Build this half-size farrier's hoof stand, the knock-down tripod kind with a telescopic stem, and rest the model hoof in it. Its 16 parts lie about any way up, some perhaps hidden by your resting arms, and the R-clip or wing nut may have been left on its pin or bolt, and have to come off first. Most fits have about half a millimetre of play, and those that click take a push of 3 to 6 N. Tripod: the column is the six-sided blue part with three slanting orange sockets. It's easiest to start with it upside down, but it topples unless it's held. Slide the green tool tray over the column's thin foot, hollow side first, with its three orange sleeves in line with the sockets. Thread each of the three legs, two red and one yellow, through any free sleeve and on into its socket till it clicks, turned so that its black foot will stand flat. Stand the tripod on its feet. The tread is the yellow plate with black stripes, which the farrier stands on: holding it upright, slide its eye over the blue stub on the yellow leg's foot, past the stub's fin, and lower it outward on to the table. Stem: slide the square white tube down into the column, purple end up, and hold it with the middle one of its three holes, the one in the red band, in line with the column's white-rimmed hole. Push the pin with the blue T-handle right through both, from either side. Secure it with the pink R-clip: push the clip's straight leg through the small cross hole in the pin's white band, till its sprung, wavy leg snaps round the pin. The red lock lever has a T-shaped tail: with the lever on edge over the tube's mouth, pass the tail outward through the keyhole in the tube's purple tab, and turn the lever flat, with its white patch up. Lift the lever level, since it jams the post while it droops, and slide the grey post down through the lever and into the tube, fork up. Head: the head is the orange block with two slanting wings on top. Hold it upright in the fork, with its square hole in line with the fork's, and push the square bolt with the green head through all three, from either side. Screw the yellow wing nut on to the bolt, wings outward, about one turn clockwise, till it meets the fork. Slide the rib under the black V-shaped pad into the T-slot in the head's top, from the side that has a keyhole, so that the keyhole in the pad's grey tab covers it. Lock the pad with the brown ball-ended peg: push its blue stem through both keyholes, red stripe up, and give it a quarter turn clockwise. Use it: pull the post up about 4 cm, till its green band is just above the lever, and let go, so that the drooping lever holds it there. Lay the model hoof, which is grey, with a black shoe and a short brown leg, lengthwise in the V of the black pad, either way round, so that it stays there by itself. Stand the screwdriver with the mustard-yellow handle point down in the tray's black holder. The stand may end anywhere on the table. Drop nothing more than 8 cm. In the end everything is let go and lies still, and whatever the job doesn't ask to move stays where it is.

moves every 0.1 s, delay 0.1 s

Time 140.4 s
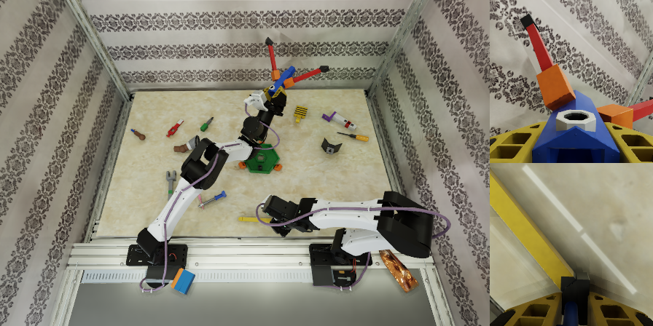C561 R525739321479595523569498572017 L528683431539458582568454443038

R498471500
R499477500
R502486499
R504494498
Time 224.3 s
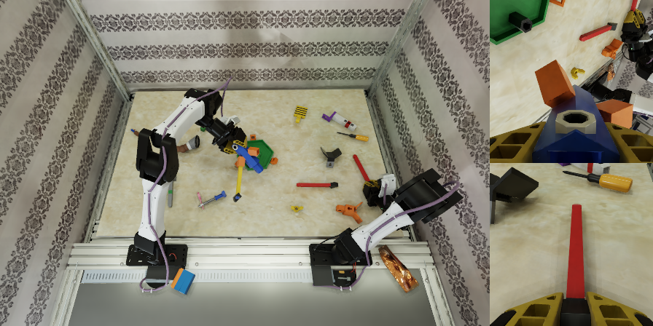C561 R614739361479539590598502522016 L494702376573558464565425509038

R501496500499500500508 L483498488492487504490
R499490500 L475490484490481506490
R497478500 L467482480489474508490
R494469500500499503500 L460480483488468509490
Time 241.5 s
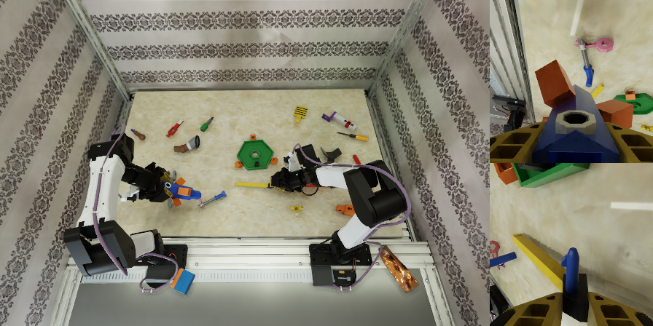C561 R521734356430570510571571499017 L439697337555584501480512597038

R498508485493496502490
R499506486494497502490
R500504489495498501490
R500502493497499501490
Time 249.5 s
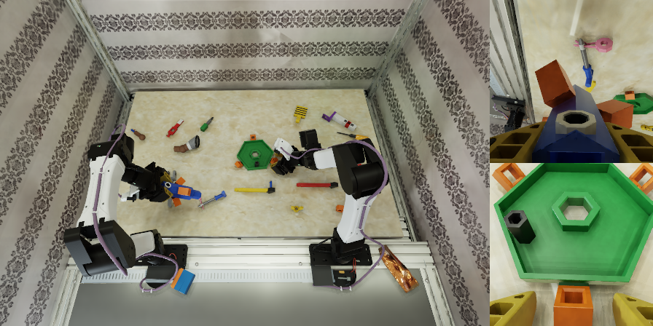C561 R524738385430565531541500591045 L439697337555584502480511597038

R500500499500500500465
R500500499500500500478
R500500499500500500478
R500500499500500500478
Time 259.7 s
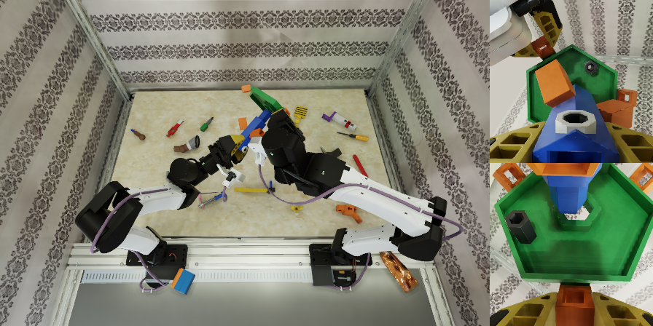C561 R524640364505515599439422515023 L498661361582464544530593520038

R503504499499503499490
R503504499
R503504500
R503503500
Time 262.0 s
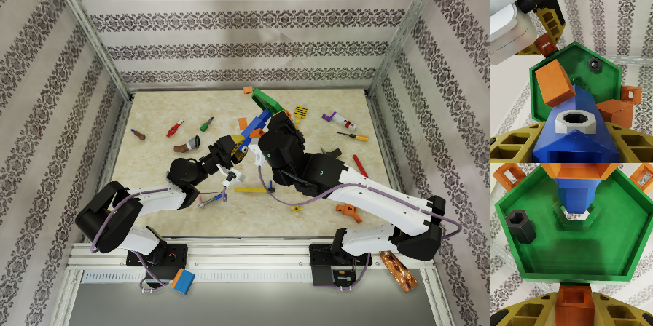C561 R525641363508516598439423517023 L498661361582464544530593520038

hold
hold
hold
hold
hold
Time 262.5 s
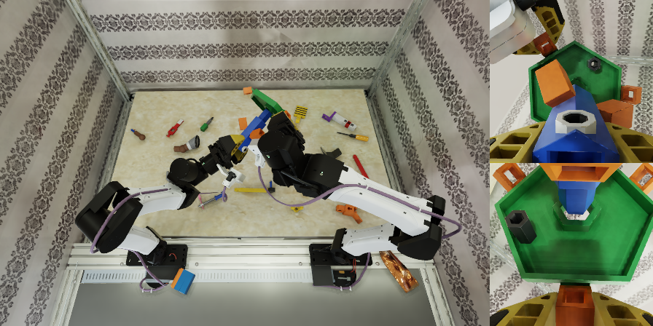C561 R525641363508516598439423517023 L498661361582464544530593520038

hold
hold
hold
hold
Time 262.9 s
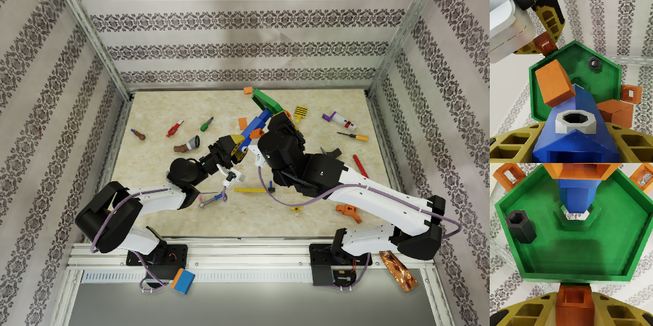C561 R525641362508516598439423518023 L498661361582464544530593520038

R499500499
R499501498
R498501498
R498502498
R498503498
R497503498
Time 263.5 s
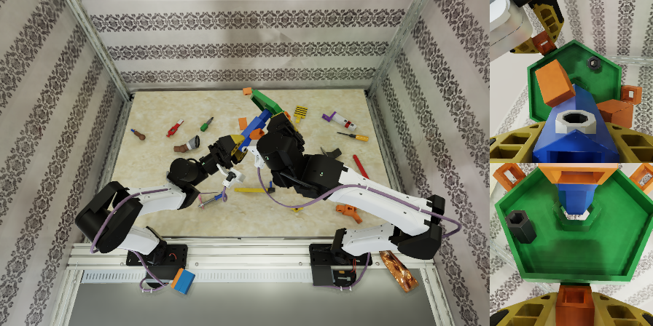C561 R524641362508516598439422517023 L498661361582463544530593520038

R497503498
R498503498
R498503498
R499502499
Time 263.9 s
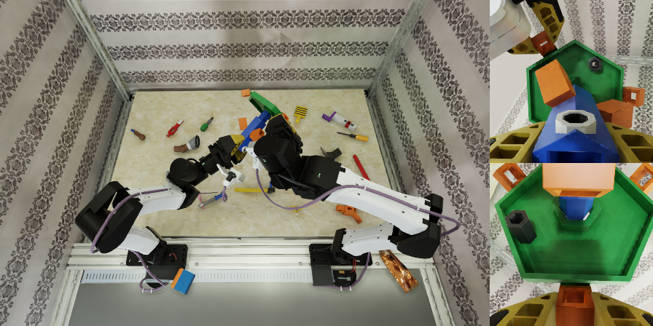C561 R523642361507516598439423517023 L498661361582463544531593520038

hold
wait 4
R499501499
R499501498
R498502497
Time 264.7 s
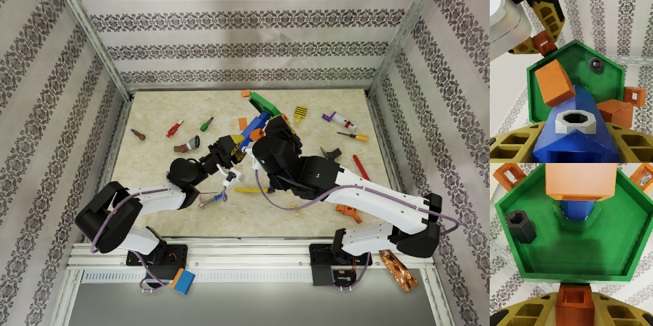C561 R523642361508516598439423518023 L498661361582463544531593520038

R497502496500499500490
R497502496
R497502496
R496503496
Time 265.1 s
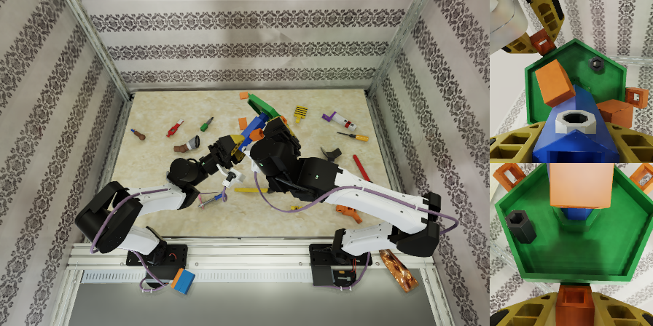C561 R522643359507516598439423517023 L498661361582463544531593520038

R495503495
R495503495
R495503495
R496503495
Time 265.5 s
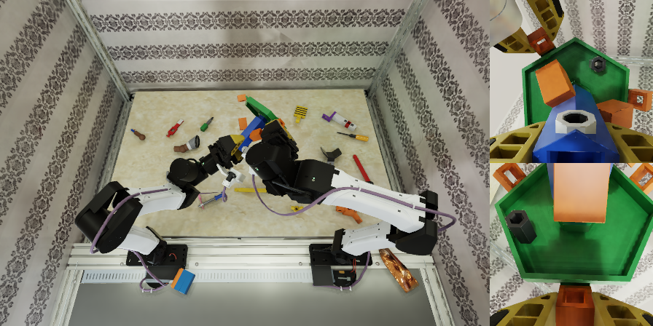C561 R520643358507516598439423517023 L498661361582463544531593520038

R495504495
R496503496
R497503497
R498502498
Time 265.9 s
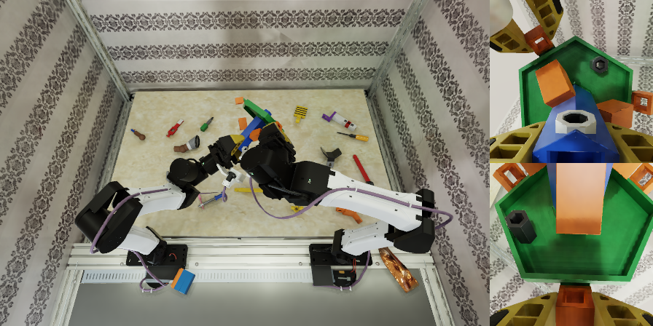C561 R519644356507516598439423517023 L498661361582463544531593520038

R499501499
hold
hold
hold
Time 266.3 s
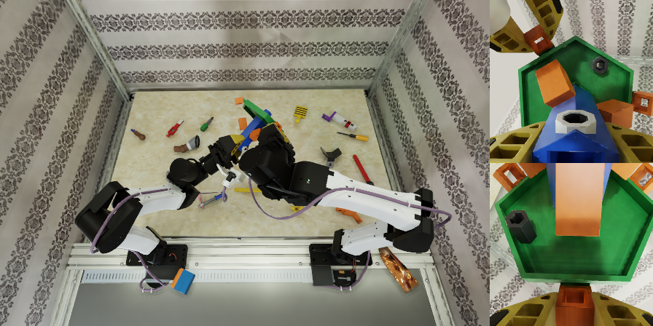C561 R519644356508516598439422517023 L498661361582463544531593520038

R499501499500500500531
R499501499500500500531
R499501500500500499526
R500503501
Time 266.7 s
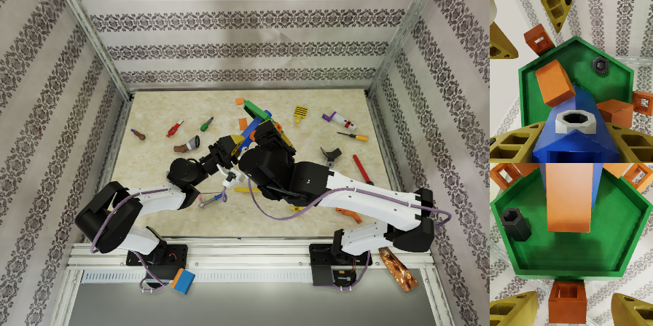C561 R519644356507515599440421517052 L498661361583464544530593520038

R500503501 L500497500
R500503501 L500497500
R501503501 L500497500
R501502499 L500498500
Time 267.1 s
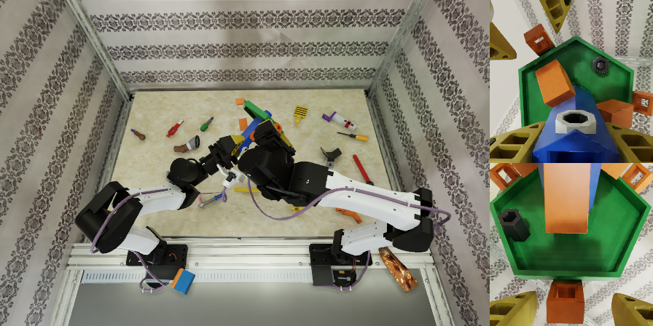C561 R518644356507515599440422517053 L498662361583464544530593520038

R501502497 L500497500
R501501492 L499497500
R500500488 L499498501
R499498483 L499498501
R501498481 L500498500
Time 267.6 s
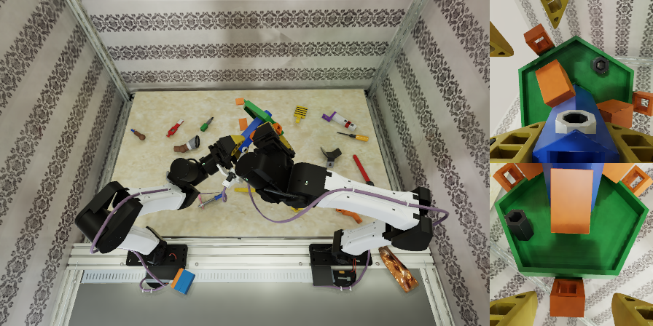C561 R518644353507516599439422517053 L498662361583464544530593520038

R505498481 L500498500
R510498482499502497500 L500498500
R524492490496503495500 L500498500
R536487496494503492500 L500498500
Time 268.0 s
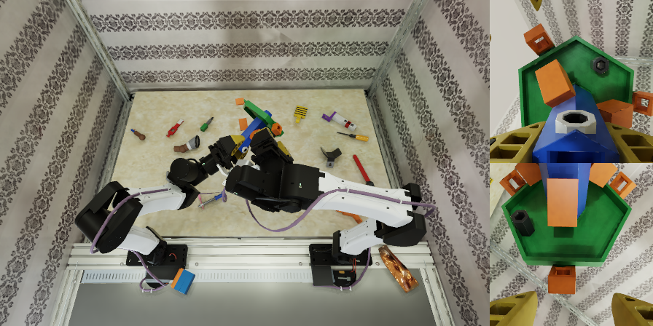C561 R516642348506517598440422517053 L498662361583464544530593520038

R555479503492501490500 L499498501
R566474506489499488500 L499498501
R571473505488497490500 L500498500
R566473501489494493500
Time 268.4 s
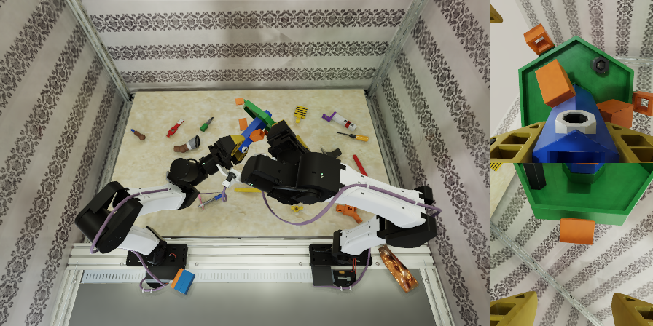C561 R530635349511522597437426523053 L498661361582464544530593520038

R546492499490494498500
R529507500489495504500
R511521502489499514500
R501531503489503522500
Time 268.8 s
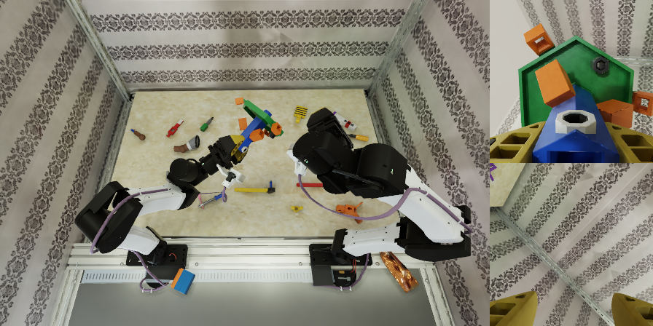C561 R549629349511529595439426529053 L498661360582463543531593520038

R497536503490506528500
R498536502491509533500
R502534501492512537500
R503532500493514539500
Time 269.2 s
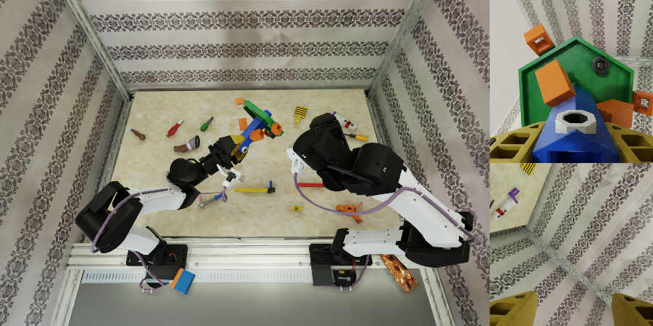C561 R550639351513540591457420541053 L498661361582464543530593520038

R503532499493516540500
R502533499493517540500
R502534498493518540500
R503534497493519539500
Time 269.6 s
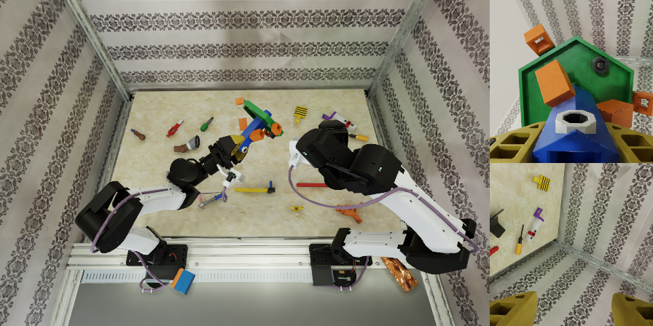C561 R553648351515549586492414551053 L498661361582464543530593520038

R502533496493520539500
R502533495494521539500
R501534495494522539500
R501534494494523538500
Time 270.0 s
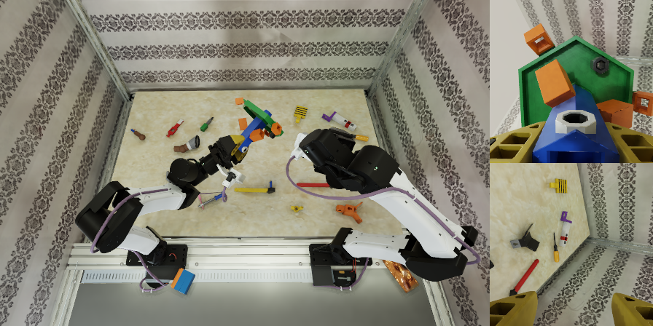C561 R556657351517559579529421553053 L498661361582464544530593520038

R498523495496517530500
R495513497498510521500
R493507498499504514500
R494505499500502510500
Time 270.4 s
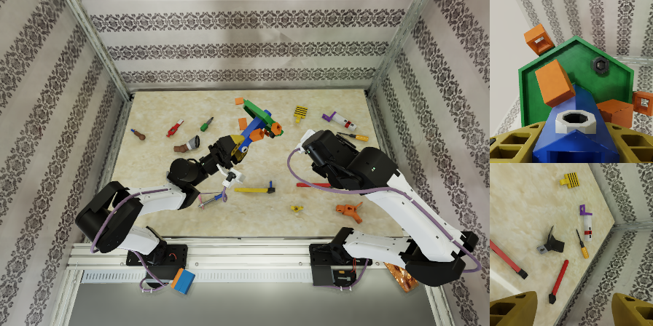C561 R557663350517566573554432549053 L498661361582464544530593520038

R495504499500500508500
R495504499500500507500
R496503499500499505500
R497502500500499503500
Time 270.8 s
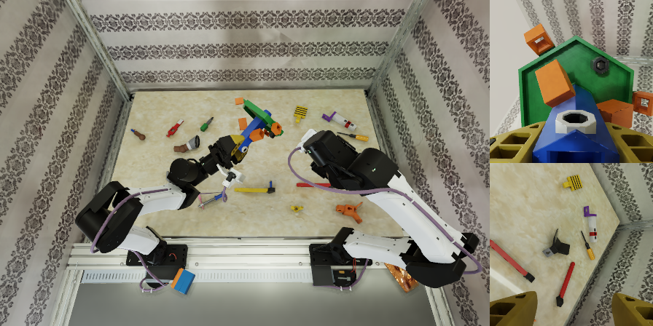C561 R556664349514567573559435548053 L498661361582464544530593520038

R498501500
hold
hold
hold
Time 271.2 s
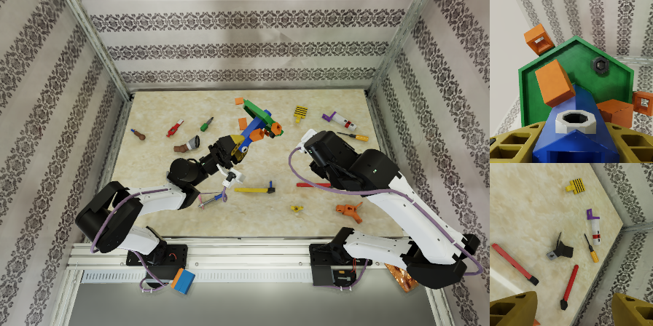C561 R555664349512567573560436548053 L498661361582464544530593520038

hold
R504510498498508507500
R507519496496516516500
R509526494494523523500
R507527493494527527500
R505527492494528528500
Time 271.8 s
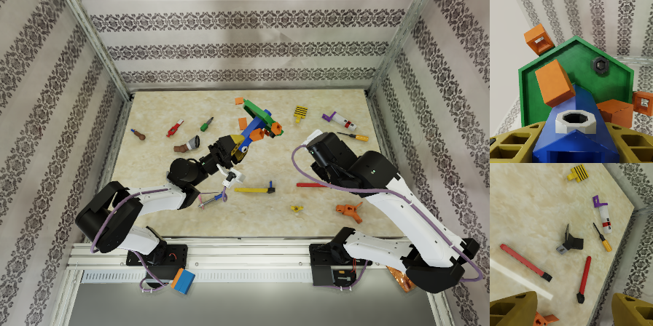C561 R558670348514572568575447540053 L498661361582463544531593520038

R504528491494530529500
R504528490494531529500
R504527489494532528500
R503526489494533528500
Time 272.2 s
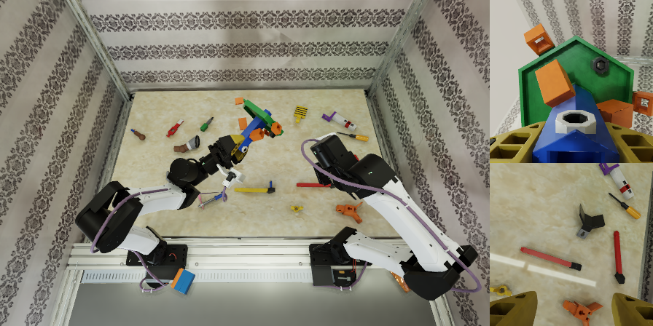C561 R561678346514579559594471517053 L498661361582463544531593520038

R503526488493534527500
R502527487493534527500
R502527487493535526500
R501526486493536525500
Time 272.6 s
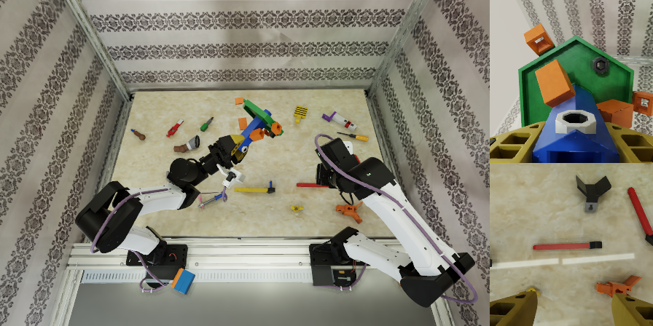C561 R563687343512586550599496484053 L498661361582463544531593520038

R501525486493536525500
R500525485492537524500
R500525484492538524500
R499524484491538523500
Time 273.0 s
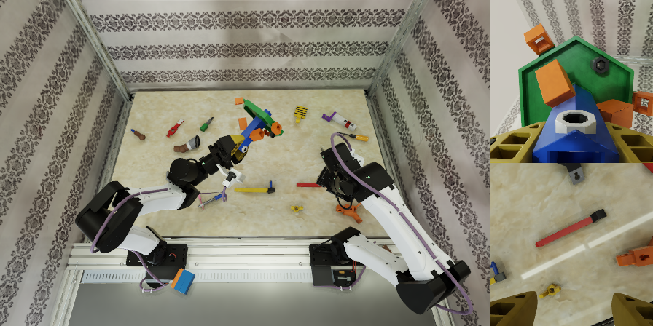C561 R565695339508591540585515449053 L498661361582463544531593520038

R499524483491539522500
R498523484490539521500
R497522484489539521500
R497520492487536519500
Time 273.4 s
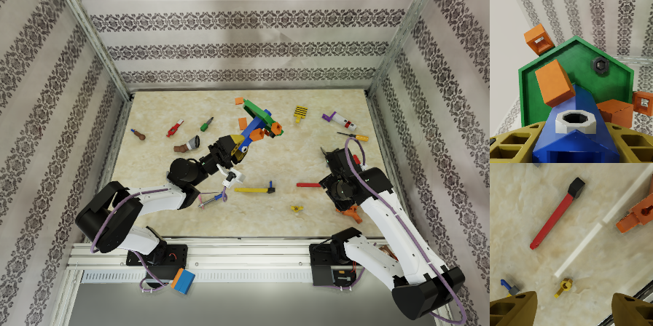C561 R566702335502595531554525420053 L498661361582463544531593520038

R496518500486532517500
R497516516484525516500
R498518529481519515500
R504520542482515516500
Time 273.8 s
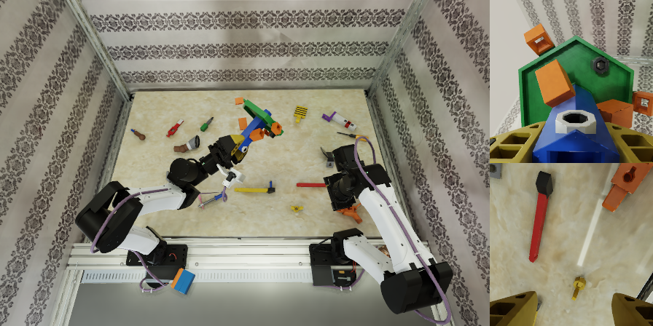C561 R568708337495598519519520404053 L498661361582463544531593520038

R508517551486512518500
R512517550491509518500
R515518545494506518500
R510514531496502515500
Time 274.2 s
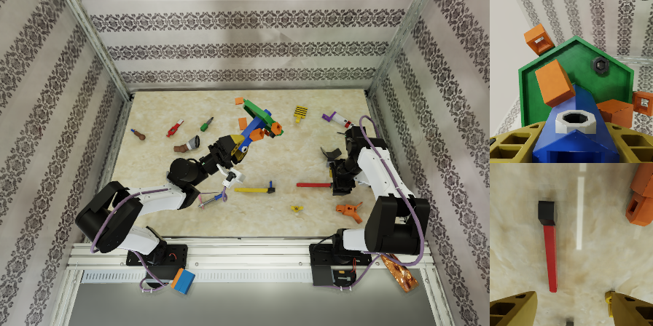C561 R574718352483598503496503400053 L498661361582463544531593520038

R506510521497500512500
R499502511499497508500
R496498505499496506500
R495497501498496504500
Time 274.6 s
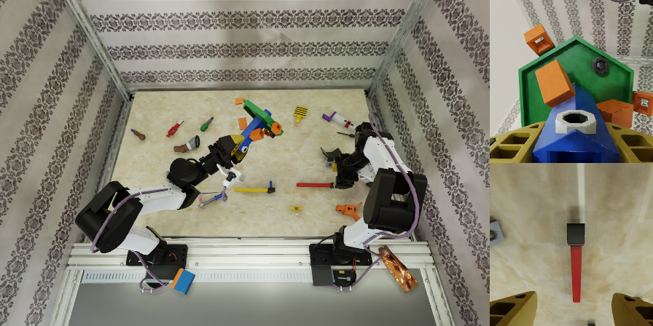C561 R578722359475597503492501400053 L498661361582463544531593520038

R495497499498497504500
R496497499497497503500
R496497498497497503500
R497498497497497503500
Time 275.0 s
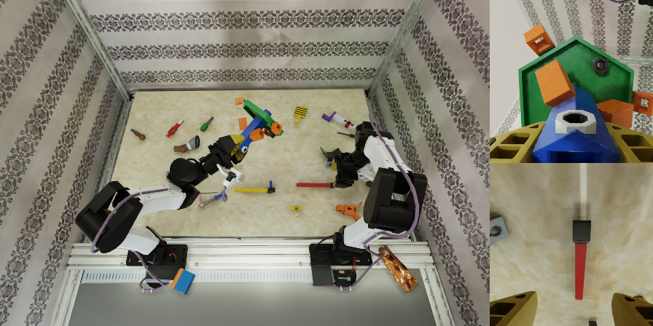C561 R577721360473596504493503400053 L498661361582463544531593520038

R497499493496498502500
R497500492496499502500
R498500493496500501500
R499500495
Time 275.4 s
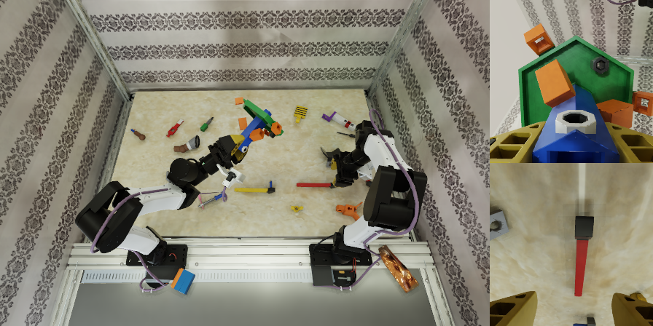C561 R577721360471596503495501400053 L498661361582463544531593520038

R500500497
hold
hold
hold
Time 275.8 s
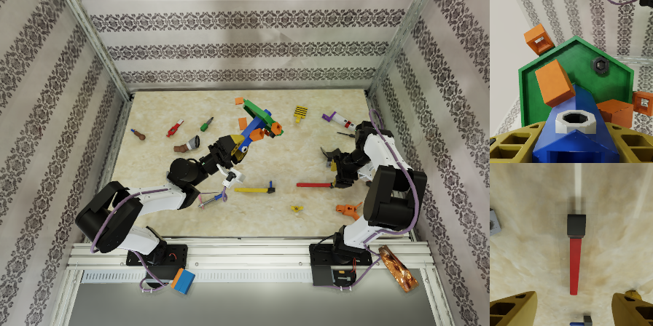C561 R576721359471596501495499400053 L498661361582463544531593520038

hold
R506505500501500503494
R512511500501500507494
R511511500501500507500
R508513500501498507500
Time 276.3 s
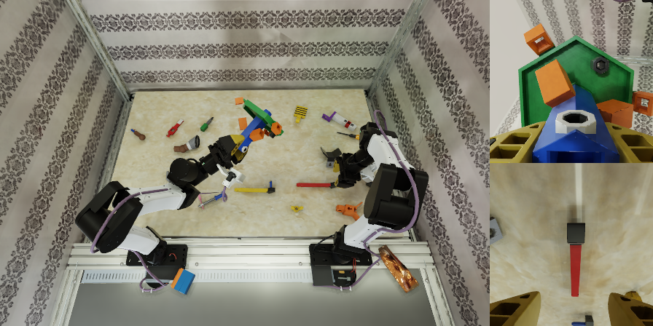C561 R579722359468595501493498400048 L498661361582463544531593520038

R504513500502497507500
R504514500502497507500
R505514500503498507500
R503513501503497506500
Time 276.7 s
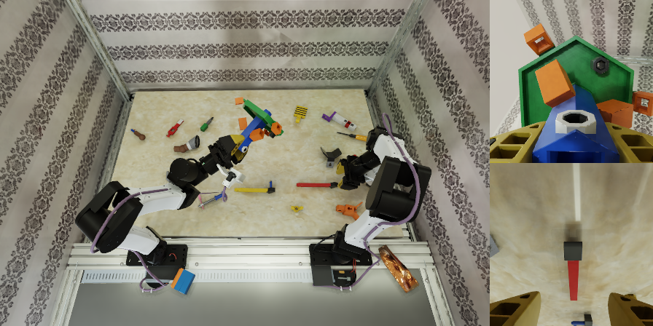C561 R582725358461592500493497400048 L498661361582463544531593520038

R502513501503497505500
R500512501503498504500
R498512501503498503500
R496513501503498502500
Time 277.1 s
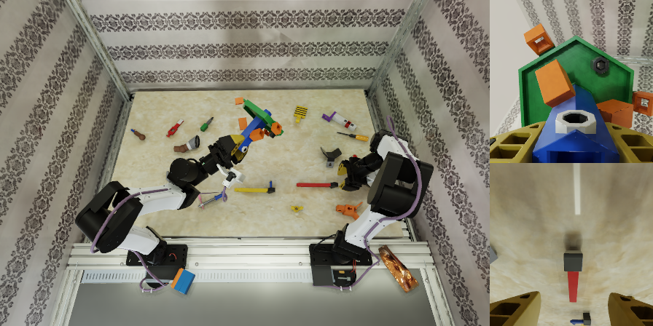C561 R584727358457590500494498400048 L498661361582463544531593520038

R496513501
R496511500
R497509501
R497508500
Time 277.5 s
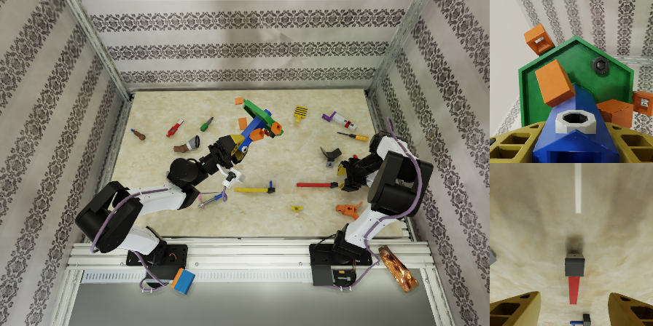C561 R583728359456590501495499400048 L498661361582463544531593520038

R497507500
R497507499
R497506500
R499504501
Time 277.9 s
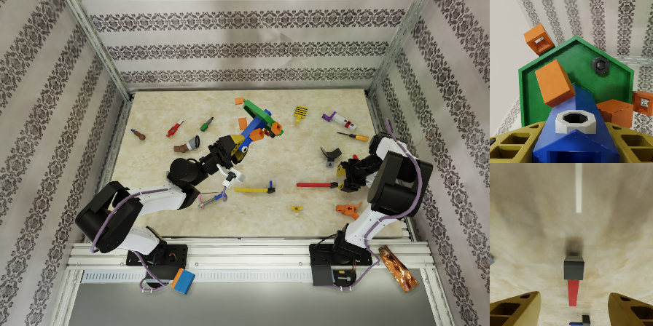C561 R583729358456590501495499400048 L498661361582463544531593520038

R499502501
hold
hold
hold
